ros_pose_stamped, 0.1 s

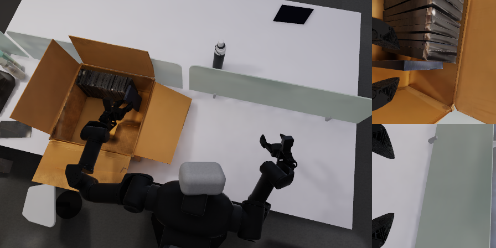R 477 -335 237, 77 23 -60, 26 -96 -3, 92. L 508 527 168, 81 -11 -57, -2 -99 15, 51. Camera 12 3 1624, 29 9 -95, 23 -97 -3
right_pose: {position: {x: 0.4773, y: -0.3350, z: 0.2367}, orientation: {x: -0.888, y: -0.112, z: -0.441, w: 0.073}}
right_gripper: {position: 0.0924}
left_pose: {position: {x: 0.5079, y: 0.5270, z: 0.1684}, orientation: {x: 0.886, y: 0.025, z: 0.457, w: 0.074}}
left_gripper: {position: 0.0509}

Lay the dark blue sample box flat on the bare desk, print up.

left_pose: {position: {x: 0.5150, y: 0.5252, z: 0.1644}, orientation: {x: 0.886, y: 0.025, z: 0.457, w: 0.074}}
left_gripper: {position: 0.0525}
